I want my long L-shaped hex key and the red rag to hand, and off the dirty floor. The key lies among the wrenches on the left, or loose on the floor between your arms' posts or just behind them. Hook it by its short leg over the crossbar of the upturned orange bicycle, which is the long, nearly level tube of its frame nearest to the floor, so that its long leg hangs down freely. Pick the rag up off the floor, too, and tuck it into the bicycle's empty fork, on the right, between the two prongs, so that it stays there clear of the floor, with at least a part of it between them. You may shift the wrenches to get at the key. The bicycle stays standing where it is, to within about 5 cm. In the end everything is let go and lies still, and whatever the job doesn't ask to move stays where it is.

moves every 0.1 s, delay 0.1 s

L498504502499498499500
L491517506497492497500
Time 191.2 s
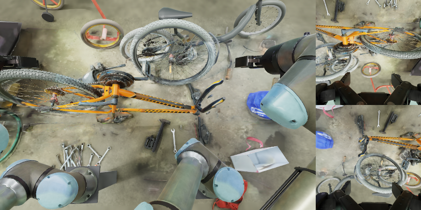C571 R572621331497589546400498497087 L391617327499587549400500496088

L480537512494483494500
L467559514490474490500
L454578512488466487500
L442594505486459484500
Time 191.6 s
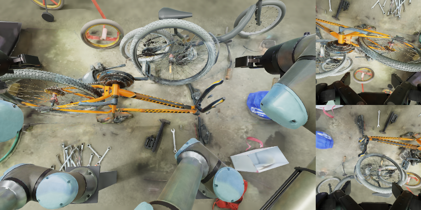C571 R572621331497589546400498497087 L383632331496591540404507473088

L432608492485452483500
L427616475484447481500
L427622455484443480500
L434621437485442479500
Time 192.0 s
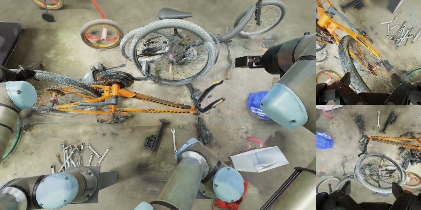C571 R572621331497589546400498497087 L359670328498598519440515422088

L446617422485441479500
L461609412485442480500
L477597409486444481500
L493583412488449482500
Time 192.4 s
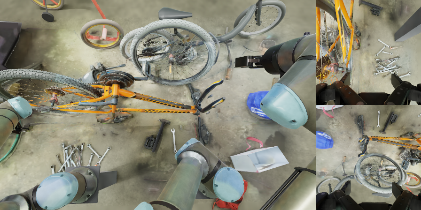C571 R572621331497589546400498497087 L339712300515599505511503401088

L505568421490455483500
L512552435492463486500
L513536452493472489500
L510521470496483493500
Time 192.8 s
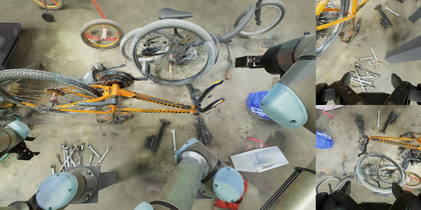C571 R572621331497589546400498497087 L340735273532595505560484421088

L505509487498492497500
L502503497
hold
hold
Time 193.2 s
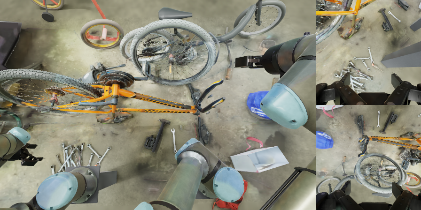C571 R572621331497589546400498497087 L341739268535593506568479429088

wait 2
L499502500
L496506502498498499500
L491514505494494499500
L486522508491490500500
L483531509488488500500
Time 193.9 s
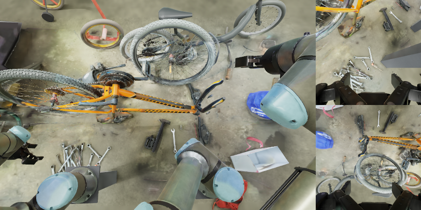C571 R572621331497589546400498497087 L340742269536593504570476433088

L480539511486486501500
L479547512484483501500
L479555512483481503500
L480562510482480503500
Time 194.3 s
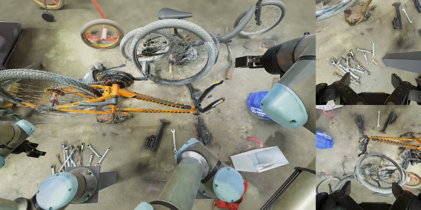C571 R572621331497589546400498497087 L333757273534594494582467453088

L483569508481480505500
L486574506480479506500
L490578502480479508500
L493580499481479508500
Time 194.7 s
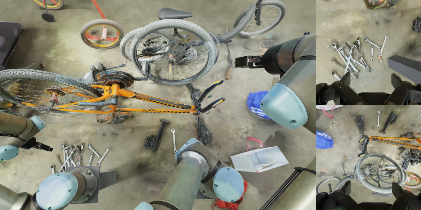C571 R572621331497589546400498497087 L327782276531593480592466484088

L498581494482480510500
L502579490483481510500
L505575486484483511500
L506569484485484511500
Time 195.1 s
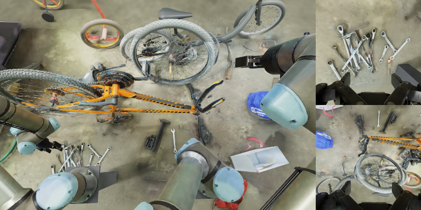C571 R572621331497589546400498497087 L326811274526591466596478514088

L508562483487486511500
L509554483489488510500
L508544484492491508500
L506532487494493506500
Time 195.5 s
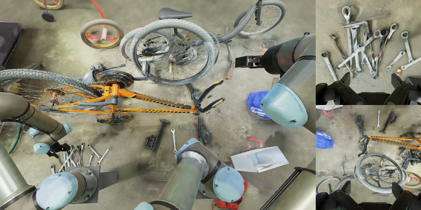C571 R572621331497589546400498497087 L329832268520588457594494533088

L504519492496495503500
L502508497498498502500
L501503499
hold
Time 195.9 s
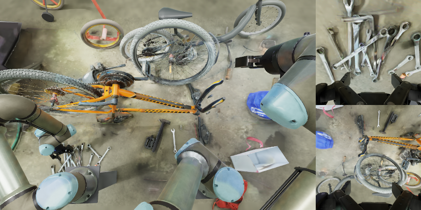C571 R572621331497589546400498497087 L330839265519587454593500538088

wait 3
L499501501501501499500
L499505503504504498500
L498510505508508497500
L498515508511513497500
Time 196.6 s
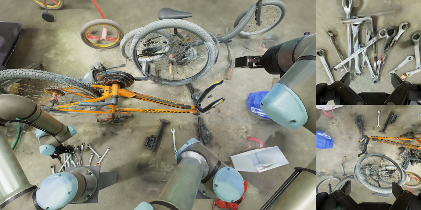C571 R572621331497589546400498497087 L330840266518588456594498535088

L497518510514517497500
L497520512516521497500
L497519513518524498500
L497517513518526499500
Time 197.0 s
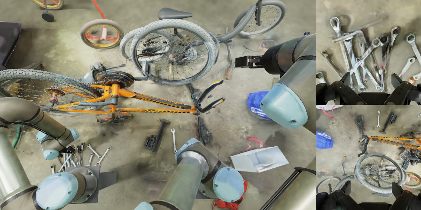C571 R572621331497589546400498497087 L328847270514594468599490512088

L497515513518526500500
L497512512516526501500
L498509511515525502500
L498506510513523504500
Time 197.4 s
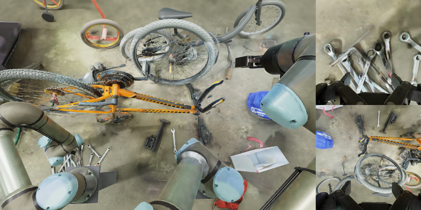C571 R572621331497589546400498497087 L327852275506599486597491477088

L499504507511519504500
L499502505508515503500
L500500503505510502500
L500500501502504501500
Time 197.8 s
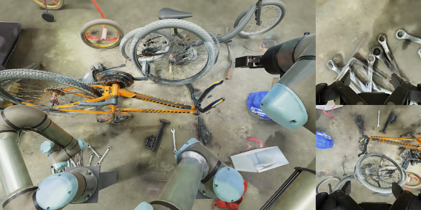C571 R572621331497589546400498497087 L327853278500600499589499455088

hold
hold
hold
hold
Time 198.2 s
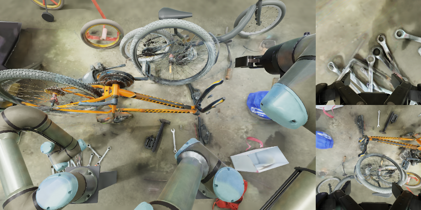C571 R572621331497589546400498497087 L327853278500600500588500453088

L498504496500500500460
L496508492500500500460
L496508491500500500460
L497507492500500499460
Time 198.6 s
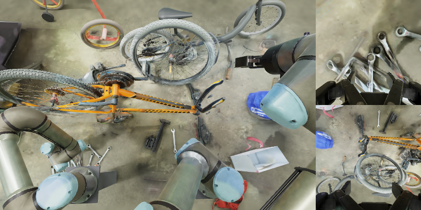C571 R572621331497589546400498497087 L326855276500600500588500453063

L497507493500500500471
L496509492500500500483
L497507494
L498506496
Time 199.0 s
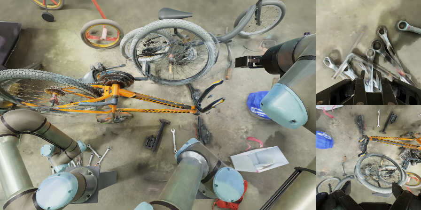C571 R572621331497589546400498497087 L325857274500600500588500453027

L500507498
L500508498
L499506498
L499505499
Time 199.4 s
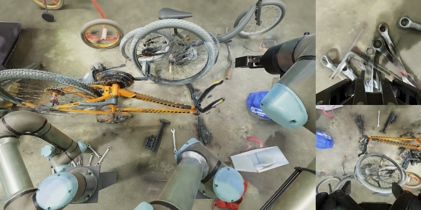C571 R572621331497589546400498497087 L324860273500600500588500453027

L500505499
L500506500
L500503499
hold
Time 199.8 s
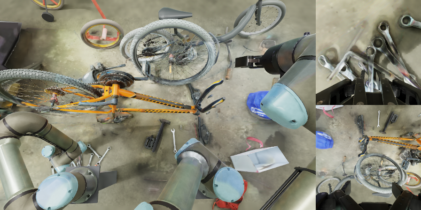C571 R572621331497589546400498497087 L324862273500600500588500453027

hold
hold
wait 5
L500500501500500500474
L500500501500500500474
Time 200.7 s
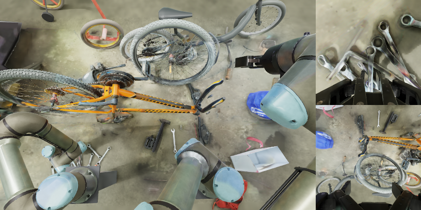C571 R572621331497589546400498497087 L324862273500600500588500453026

L500500501500500500476
L500499500500500500485
L499500501500500500488
L499500501500500500490
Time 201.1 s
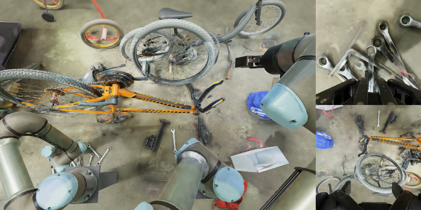C571 R572621331497589546400498497087 L324861273500600500588500453011

L501500500500500500490
L500499500500500500490
hold
hold
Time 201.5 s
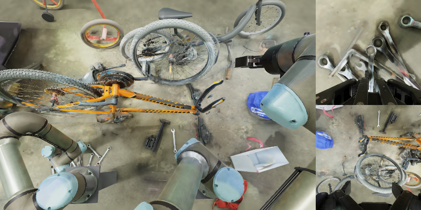C571 R572621331497589546400498497087 L324861273500600500588500453011

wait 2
L500497501
L500493500
L500489500
L500487501
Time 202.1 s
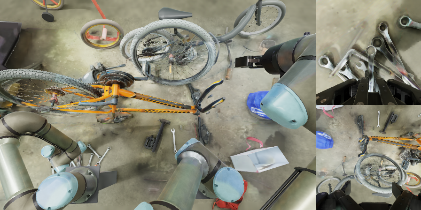C571 R572621331497589546400498497087 L324860273500600500588500453011

L500491501
L500496500
hold
hold
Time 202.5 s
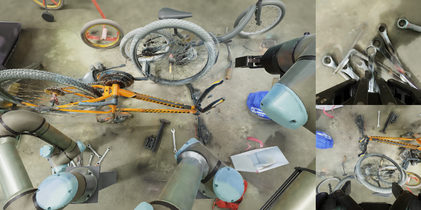C571 R572621331497589546400498497087 L324857273500600500588500453011

L497500495
L495500489
L492500485
L492500485
L493500487
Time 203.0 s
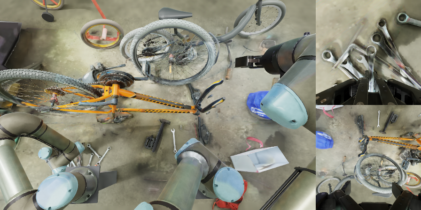C571 R572621331497589546400498497087 L323857269500600500588500453011

L493500488
L493500487
L492500486
L492500485
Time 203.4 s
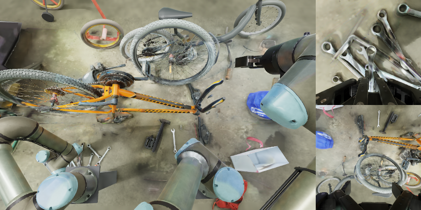C571 R572621331497589546400498497087 L320857264500600500588500453011

L493500488
L493500488
L493501488
L492501485
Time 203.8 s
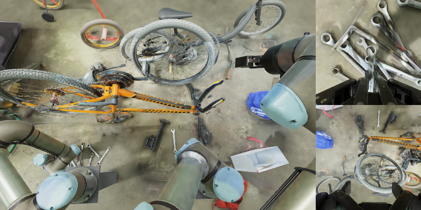C571 R572621331497589546400498497087 L318857259500600500588500453011

L492501485
L493502486
L493503488
L494504488
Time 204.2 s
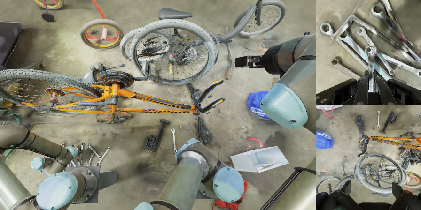C571 R572621331497589546400498497087 L315857254500600500588500453011

L497504491
L499505492
L499506493
L498507491
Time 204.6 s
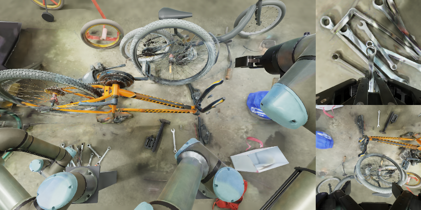C571 R572621331497589546400498497087 L313859251500600500588500453011

L499505494
L501503497
L502502499
L502502499500500499514
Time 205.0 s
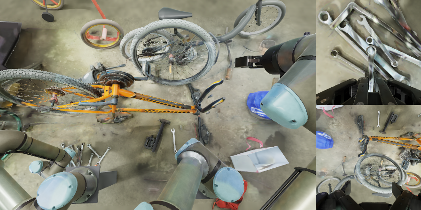C571 R572621331497589546400498497087 L312860250500600500588500453011

L501501499500500500513
L500500500500500500513
hold
hold
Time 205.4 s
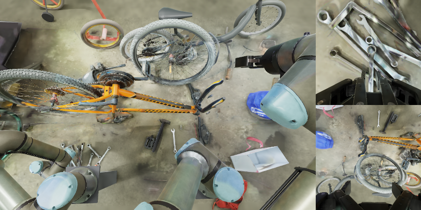C571 R572621331497589546400498497087 L312860250500600500588500453024

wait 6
L500494500
L500488500
L500483500
L499483500
